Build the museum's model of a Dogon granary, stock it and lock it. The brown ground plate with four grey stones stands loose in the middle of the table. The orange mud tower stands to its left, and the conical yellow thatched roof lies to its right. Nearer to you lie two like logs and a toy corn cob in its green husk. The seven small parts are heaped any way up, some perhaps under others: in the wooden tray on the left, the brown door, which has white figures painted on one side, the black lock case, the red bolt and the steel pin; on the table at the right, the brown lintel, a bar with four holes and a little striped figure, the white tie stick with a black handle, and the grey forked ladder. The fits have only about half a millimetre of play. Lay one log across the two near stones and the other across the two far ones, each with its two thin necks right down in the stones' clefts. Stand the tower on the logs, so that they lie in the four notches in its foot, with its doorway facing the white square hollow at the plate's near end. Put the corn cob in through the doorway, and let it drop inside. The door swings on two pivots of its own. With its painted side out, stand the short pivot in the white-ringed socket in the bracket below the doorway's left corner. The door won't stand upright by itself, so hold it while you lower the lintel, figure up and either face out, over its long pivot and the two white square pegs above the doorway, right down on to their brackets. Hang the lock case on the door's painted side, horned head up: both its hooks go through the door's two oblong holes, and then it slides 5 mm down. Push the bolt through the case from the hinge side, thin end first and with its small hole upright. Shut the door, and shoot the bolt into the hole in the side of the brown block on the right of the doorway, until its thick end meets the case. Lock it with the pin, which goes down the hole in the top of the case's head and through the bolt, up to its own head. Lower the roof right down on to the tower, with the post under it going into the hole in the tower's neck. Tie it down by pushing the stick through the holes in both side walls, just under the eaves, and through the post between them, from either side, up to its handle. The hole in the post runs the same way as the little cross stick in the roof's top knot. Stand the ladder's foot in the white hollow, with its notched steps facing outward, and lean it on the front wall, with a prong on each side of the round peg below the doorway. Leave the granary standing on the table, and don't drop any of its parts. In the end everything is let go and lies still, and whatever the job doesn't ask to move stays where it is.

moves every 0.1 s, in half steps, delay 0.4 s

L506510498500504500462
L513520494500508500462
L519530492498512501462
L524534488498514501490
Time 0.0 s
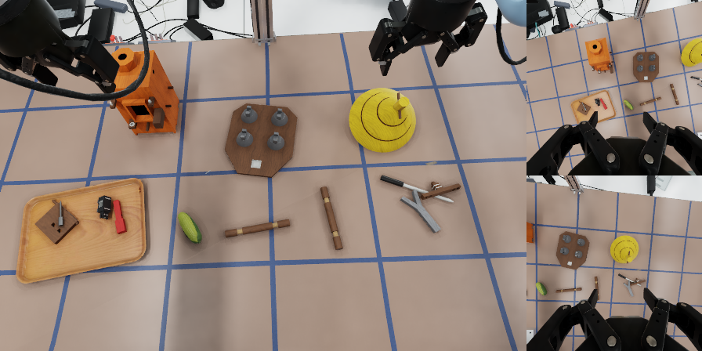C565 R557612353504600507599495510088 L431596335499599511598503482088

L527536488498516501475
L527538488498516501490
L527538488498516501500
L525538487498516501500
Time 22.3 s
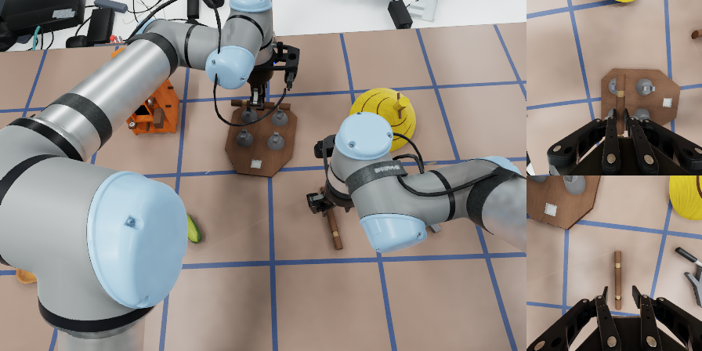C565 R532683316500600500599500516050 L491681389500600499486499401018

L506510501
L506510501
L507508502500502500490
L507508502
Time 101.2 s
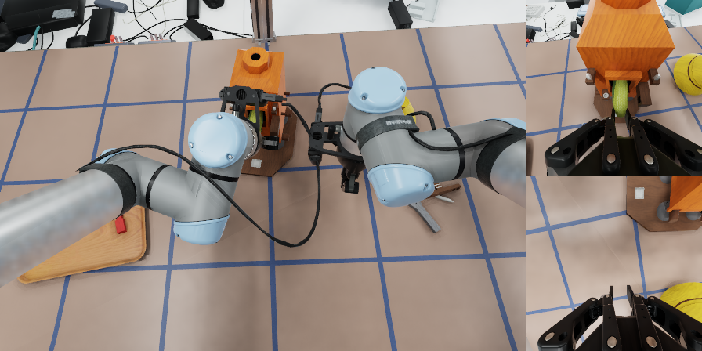C565 R539677332501600500515500599030 L487665353507587549599500485023

L502498509
L502498509
L502500509
L502500506
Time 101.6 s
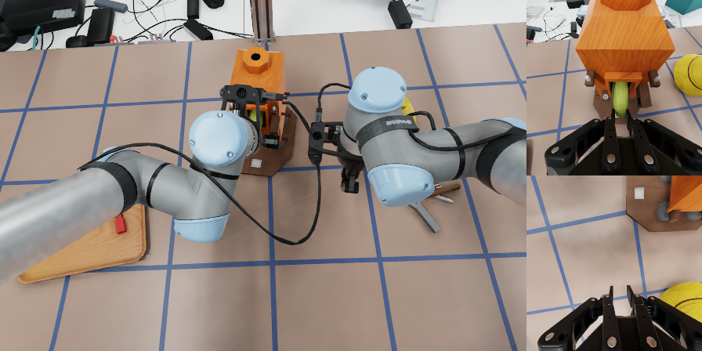C565 R539677332501600500515500599030 L487665354507587549599500485023

L502500506
L502500506
L501498507
L502498509
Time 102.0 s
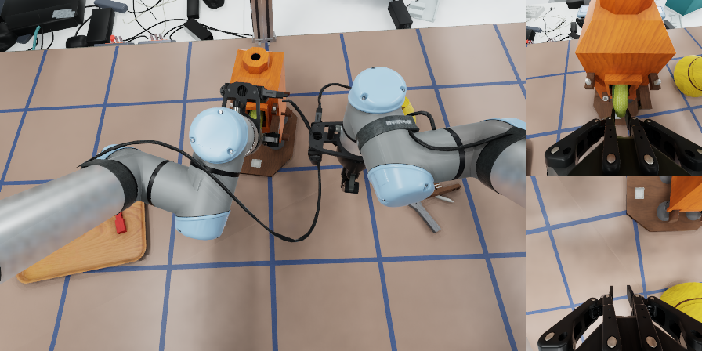C565 R539677332501600500515500599030 L488665355507587549599500485023

L502498509
L502498509
L502500509
L502500506
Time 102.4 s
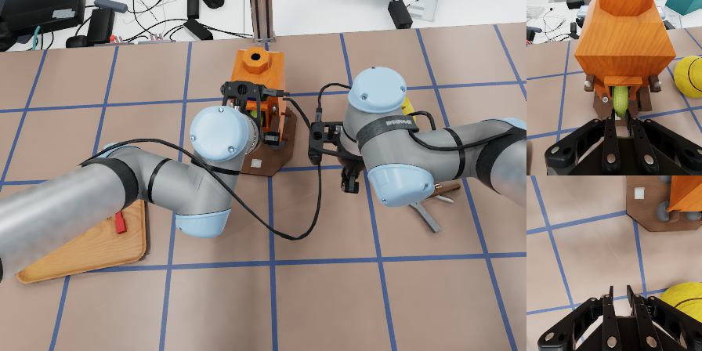C565 R539677332501600500515500599030 L488665356507587549599500485023

L502500506
L502500506
L501498507
L501498507
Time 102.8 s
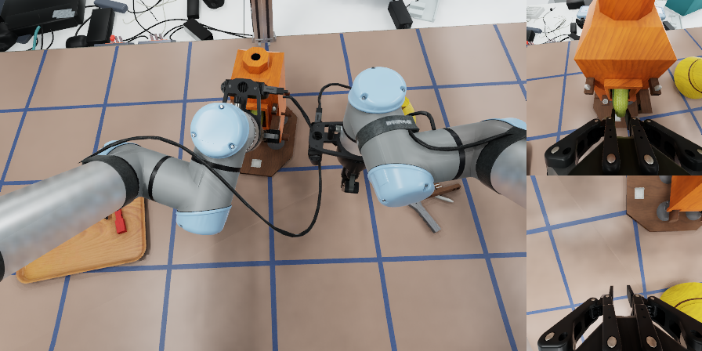C565 R539677332501600500515500599030 L488665357507587549599500485023

L501498507
L502498509
L502500509
L501500507
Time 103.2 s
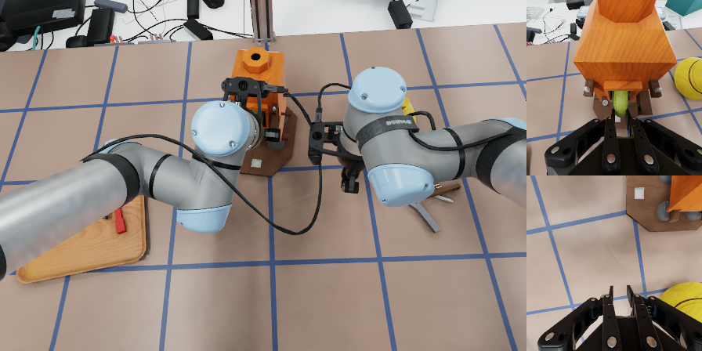C565 R539677332501600500515500599030 L488664358507587549599500485023

L501500507
L502500506
L502498506
L504498507
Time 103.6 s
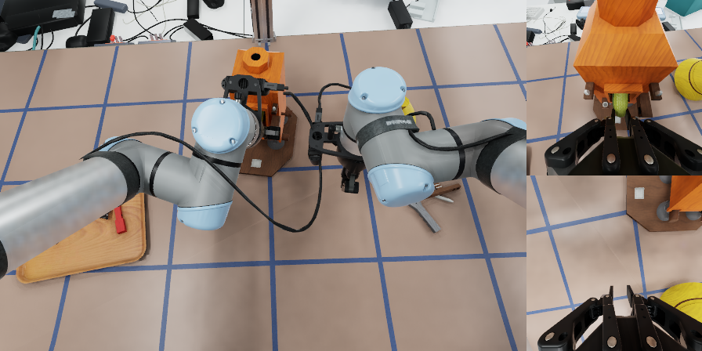C565 R539677332501600500515500599030 L488664359507587549599500485023

L502498509
L502498509
L502500509
L501500507
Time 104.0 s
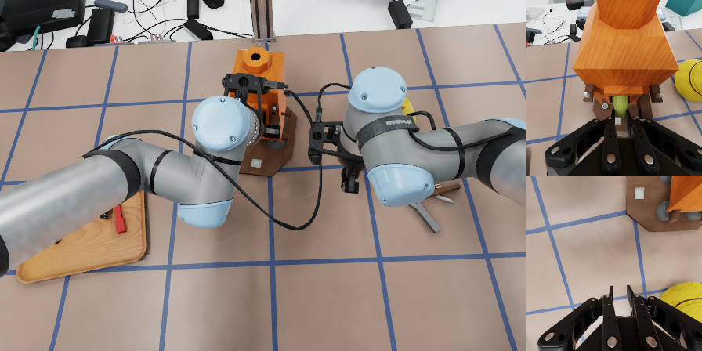C565 R539677332501600500515500599030 L488664359507587549599500485023

L501500504
hold
hold
hold
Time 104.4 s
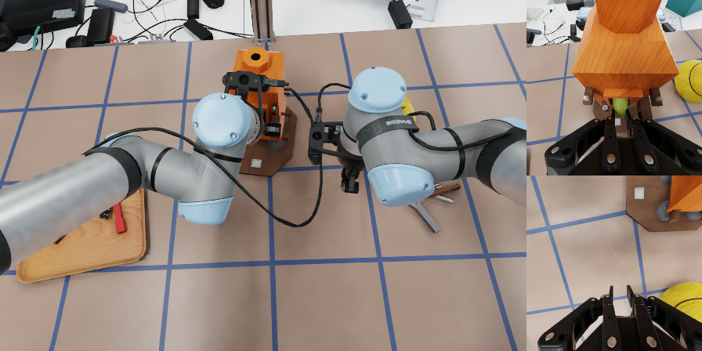C565 R539677332501600500515500599030 L488664360507587549599500485023

L500500500500500500514
L500500500500500500512
L500500500500500500512
L500500500500500500512
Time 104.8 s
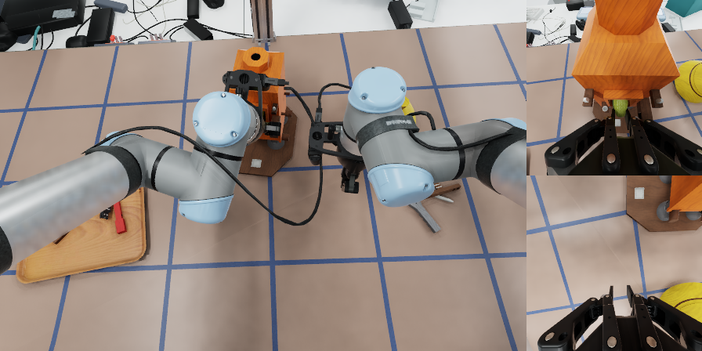C565 R539677332501600500515500599030 L489664361507587549599500485023

L500500500500500500511
hold
hold
hold
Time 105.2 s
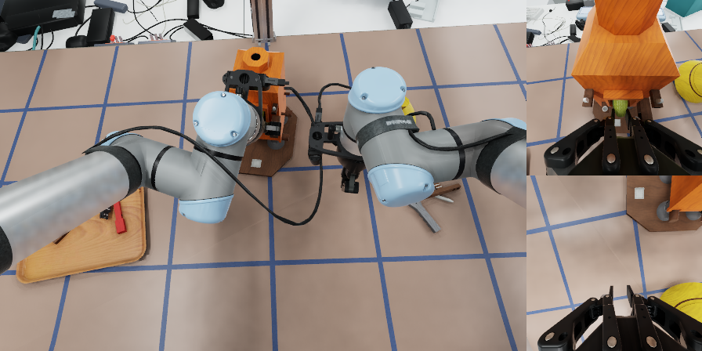C565 R539677332501600500515500599030 L489664361508587549599500485030

hold
hold
hold
hold
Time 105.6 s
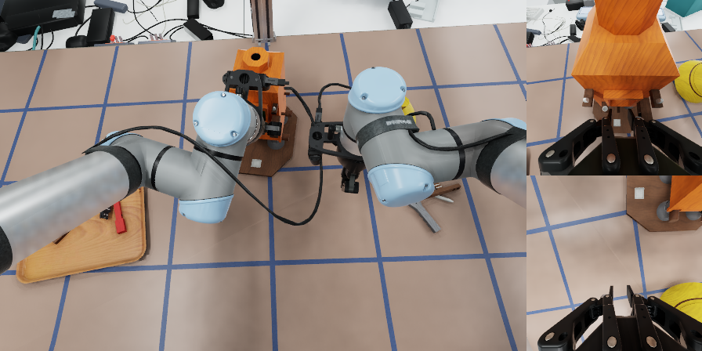C565 R539677332501600500515500599030 L489664361508587549599500485035

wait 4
R512500498497498500513 L499494496
R523500499494494499513 L498486491
R536500499492490499513 L498480488
R543500501492488499512 L497472484
R547498503492488499500 L499470483
R548500501492488499500 L497468481
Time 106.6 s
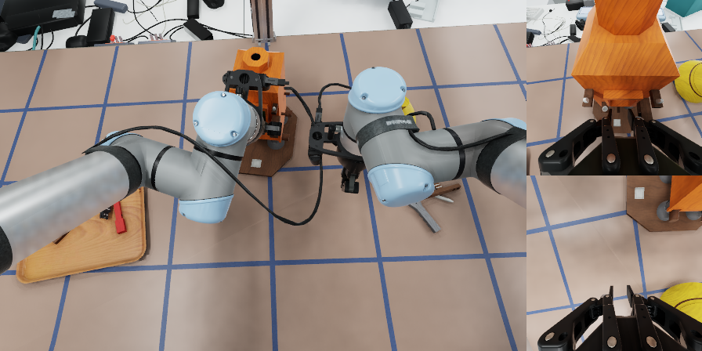C565 R540677332501600500515500599030 L489664361508587549599500485035

R548498501493488498500 L499468480
R548498501492488499500 L493472480
R548498501492486499500 L489474481
R548498501493486501500 L483476480
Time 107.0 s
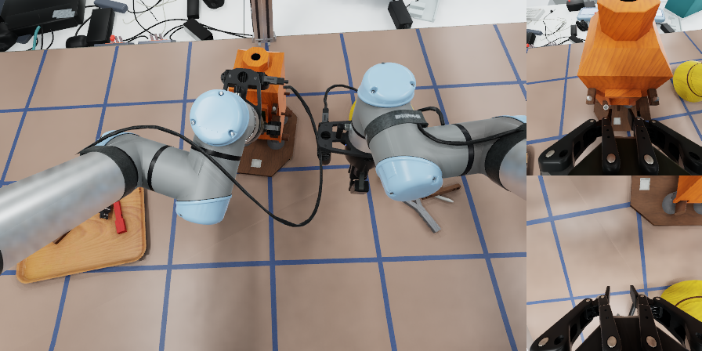C565 R544678332502600496510504599043 L488661359508587549599500485035

R550498500493486501500 L481476480498500501500
R551498502493486501500 L478476480
R551498502493486501500 L476476478
R548498501493488501500 L478478480497500503500
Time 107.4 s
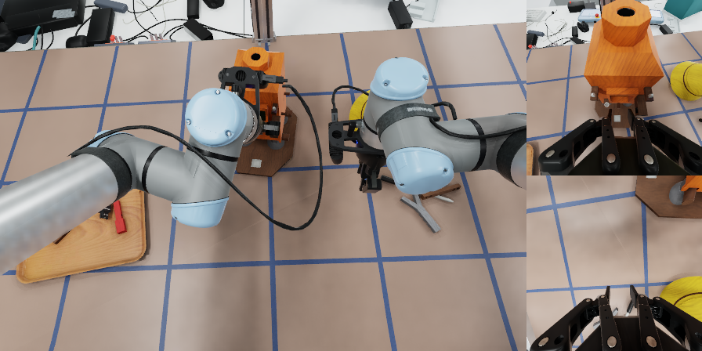C565 R550678332502600493505507600042 L488658357508587549599500485035

R548498501491488502500 L471486480
R545498501491488502500 L466492481495498504500
R545498501491488502500 L459498482
R545500501491488502500 L456502482495498504500
